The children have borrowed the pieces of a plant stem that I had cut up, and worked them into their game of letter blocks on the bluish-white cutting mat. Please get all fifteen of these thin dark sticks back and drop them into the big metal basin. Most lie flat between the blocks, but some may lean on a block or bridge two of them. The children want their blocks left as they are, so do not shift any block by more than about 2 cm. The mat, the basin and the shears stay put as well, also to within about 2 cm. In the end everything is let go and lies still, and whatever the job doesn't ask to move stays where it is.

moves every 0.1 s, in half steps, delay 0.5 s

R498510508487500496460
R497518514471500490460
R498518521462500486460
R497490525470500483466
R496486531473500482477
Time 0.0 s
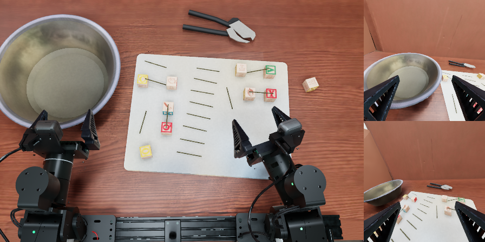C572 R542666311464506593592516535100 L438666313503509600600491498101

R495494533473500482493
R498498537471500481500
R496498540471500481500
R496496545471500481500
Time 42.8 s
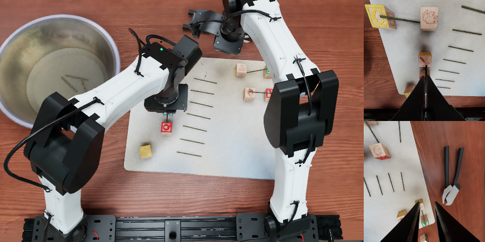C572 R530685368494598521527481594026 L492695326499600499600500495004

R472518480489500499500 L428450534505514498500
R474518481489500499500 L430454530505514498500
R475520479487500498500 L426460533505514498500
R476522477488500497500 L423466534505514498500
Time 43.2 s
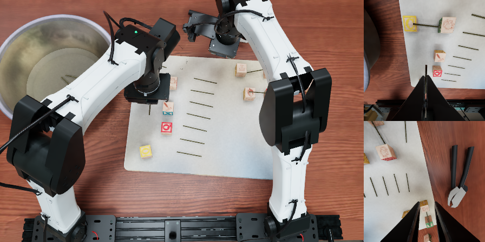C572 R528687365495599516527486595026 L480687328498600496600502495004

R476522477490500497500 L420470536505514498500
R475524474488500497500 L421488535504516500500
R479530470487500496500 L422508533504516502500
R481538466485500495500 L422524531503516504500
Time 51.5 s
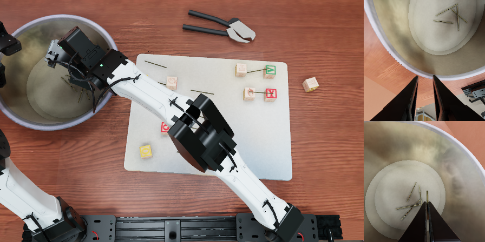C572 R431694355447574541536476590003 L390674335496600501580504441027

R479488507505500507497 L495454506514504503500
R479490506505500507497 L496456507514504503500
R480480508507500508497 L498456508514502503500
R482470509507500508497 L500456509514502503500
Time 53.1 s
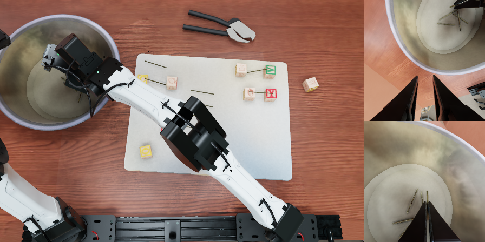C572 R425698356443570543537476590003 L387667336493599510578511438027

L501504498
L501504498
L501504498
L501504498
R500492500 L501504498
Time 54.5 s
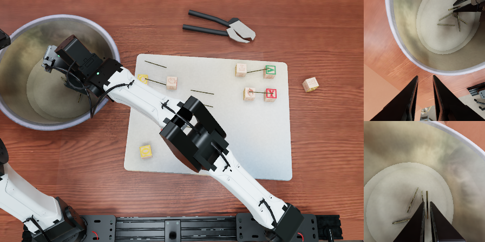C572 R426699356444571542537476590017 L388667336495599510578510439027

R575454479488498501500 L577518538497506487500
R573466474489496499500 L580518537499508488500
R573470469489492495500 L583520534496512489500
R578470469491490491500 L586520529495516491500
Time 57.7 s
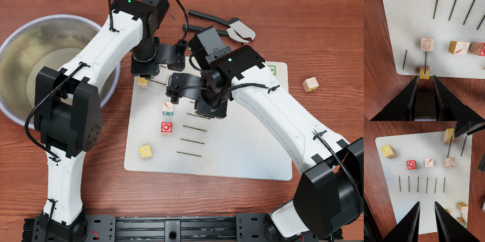C572 R516680323485598511514491599026 L481695351503600501498501400027

R528510494493500492500 L504548495495504506500
R529510492493500492500 L506548496495504506500
R528508494493500492500 L506546496497504505500
R526508493493500492500 L504544495497504505500
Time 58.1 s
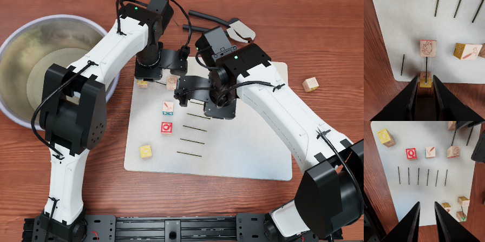C572 R522681322491599508512493599026 L482700351502600501496501400027

R519506494494500495500 L504538493497504505500
R513506495 L505532494495504506500
R511506496 L505530494495504506500
R511506496 L504528495497504505500
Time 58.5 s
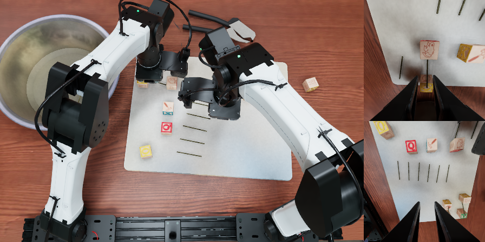C572 R525681321495600506511494599026 L482703352501600501496501400027

R511506496 L505524498498504504500
R506506496 L506522496497504505500
R504506497 L506522496497504505500
R501506498 L505514498
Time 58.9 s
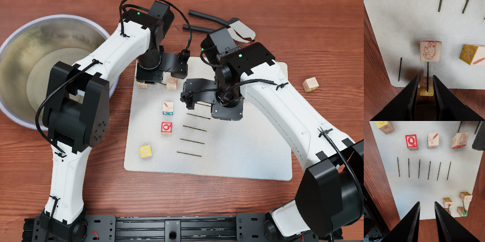C572 R526681321497600506511495599026 L482705352501600501496501400027

R501504498 L503500504
R500504500 L501494507
R500504500 L501494507
R498504499 L502494505
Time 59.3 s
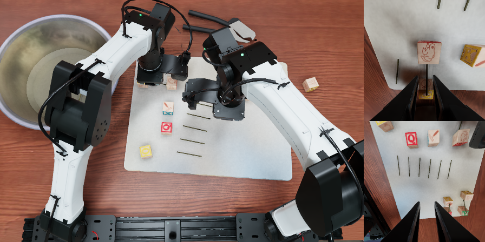C572 R527682320497600505511496599026 L482707351500600500495500400027

R498504499 L502496505
R498504499 L501496503
R498504499 L501496503
hold
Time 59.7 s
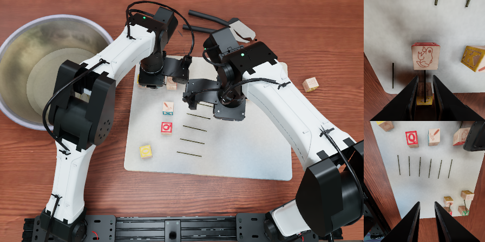C572 R528682320498600504511496599026 L482709350498600498494498400027

hold
hold
hold
L500496500500500500495
L500494500500500500495
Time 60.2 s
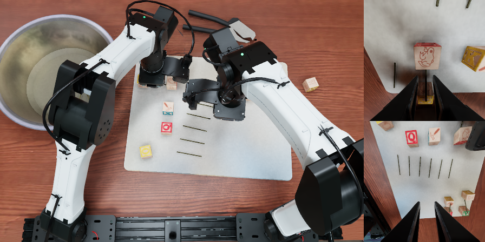C572 R528682320498600504511497599026 L483709351498600499494499400027

L500494500500500500495
L499496497500500500495
L497498496499500502495
L497498496499500502495
L497498496499500502495
L499498497500500500495
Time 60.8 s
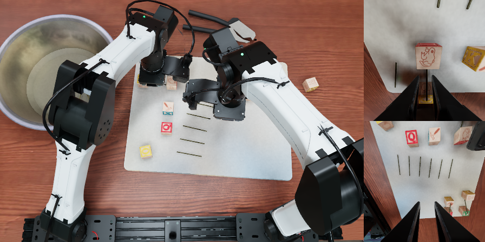C572 R528682320498600504511497599026 L483709351498600499494499400022

L499498497500500500495
L499498497500500500495
L499498497500500500495
L499498497500500500495
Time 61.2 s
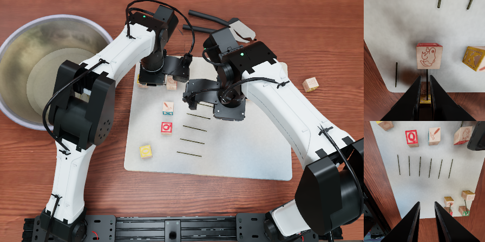C572 R528682320498600504511497599026 L483709351498600500494499400015

hold
hold
hold
L499498497498500499509
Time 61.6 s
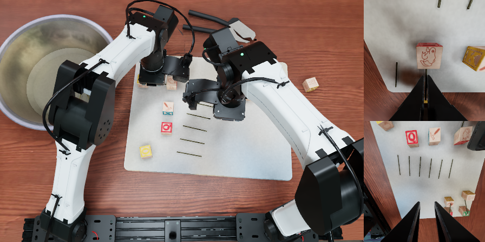C572 R528682320498600503511497599026 L483709351498600500494499400005

R510502507 L499492502501500498500
R520506514 L499484506
R530508521 L498474508504500497500
R537510525 L497462514506500496500
R537510529498498499500 L502440523509500495500
R538508532 L506422528512500495500
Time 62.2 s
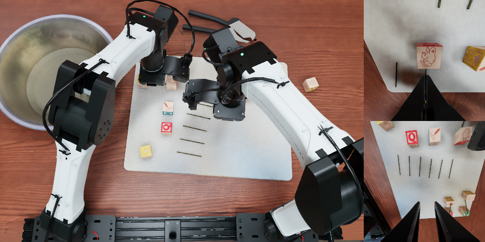C572 R528682320498600503511497599026 L483709351498600500494499400004

R534506535 L500406527514496494500
R531498537504496500500 L489398519512492495500
R525494539506496501500 L481402511510490498500
R524490543508496502500 L466408515511486496500
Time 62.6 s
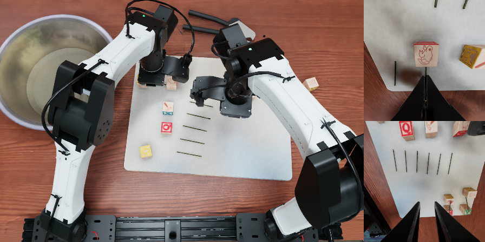C572 R533684322498600501513499599026 L482707350498600498493498400004

R524488545508496502500 L451416514509482495500
R526488546508496502500 L441416511509478495500
R518488540508496502500 L455434514509482495500
R519488538508496502500 L452442512510482494500
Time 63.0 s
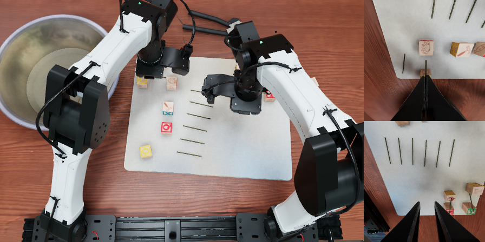C572 R539688324500600497513503599026 L482695351498600500493500400004

R521490539509496500500 L443446508508482493500
R525492544509498500500 L428446502504478491500
R529494545509498500500 L418454500503478488500
R531494546509498500500 L419468498502478487500
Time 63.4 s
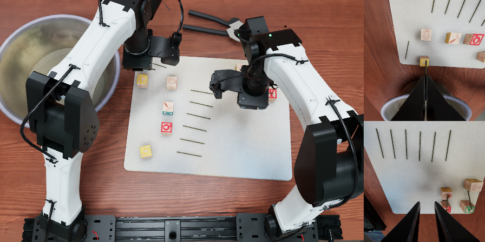C572 R544689328500600496513504599026 L475683350499600502500502400004

R533494545509496500500 L419492496500480487500
R533496543507496499500 L419508496497480487500
R531498542507496499500 L428532498499482488500
R528502538507496499500 L435548501498484490500
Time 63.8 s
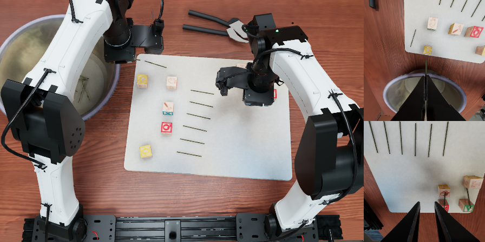C572 R547690330499600495513505599026 L467675352500600506508506400004

R526502537510496498500 L439554497497486492500
R524506536510498498500 L445560498496486494500
R524512534508498497500 L449564499498486495500
R521516530505498498500 L456562499498488495500
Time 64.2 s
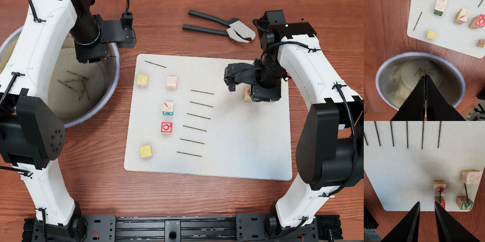C572 R553693334499600494513506599026 L451673351503600507522506403004

R517510524 L470544498498490495500
R512512521505498498500 L476540499498492495500
R507516521506498496500 L479540501498492495500
R507520517 L479542498495492496500
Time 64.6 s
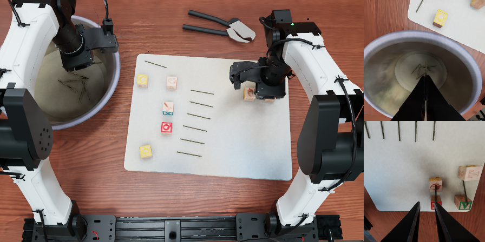C572 R556696337499600495512505599026 L440682351504600506531504405004

R507524508 L480542499495492496500
R507520504 L484540501495494496500
R507518504 L486542497494494495500
R506514505 L486542497494494495500
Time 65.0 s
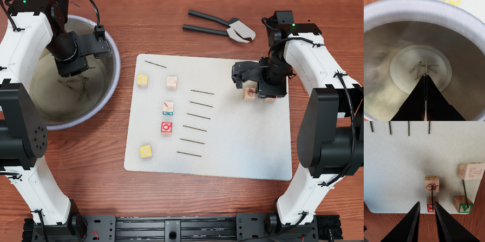C572 R558699339499600496512504599026 L435689351504600507536505407004

R506514505 L487544498491494496500
R506514505 L488546497491494496500
R507514504 L490546497494494495500
R507510504 L490538497494496495500
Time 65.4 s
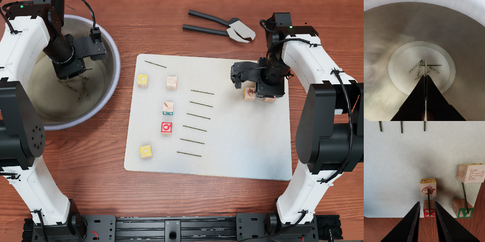C572 R558702340499600497512503599026 L432692351504600508538506408004

R505506503 L493532496493496496500
R507504504 L495530497494498495500
R507504504 L496530498494496495500
R505502503 L497530496494498495500
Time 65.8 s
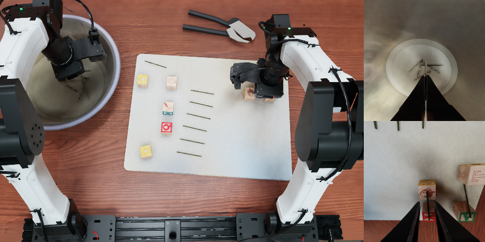C572 R558704341499600497512503599026 L431694351504600507539505408004

R505502503 L497530496494498495500
R506502501 L497524496493498496500
R506502501 L499514497
R504502500 L500504500
hold
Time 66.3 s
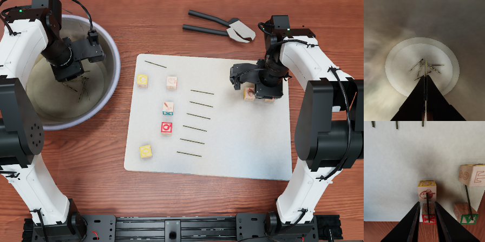C572 R558705341499600497512503599026 L430695351504600507540505409004

L501496503
hold
L499496502
L498496504
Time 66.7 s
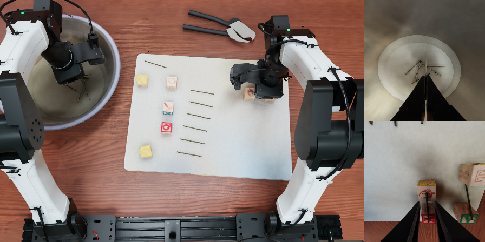C572 R558705341500600497511503599026 L430699350505600504541501409004

L500496504
L500496504
L500496504
L500496504
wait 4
R500500500500500500495
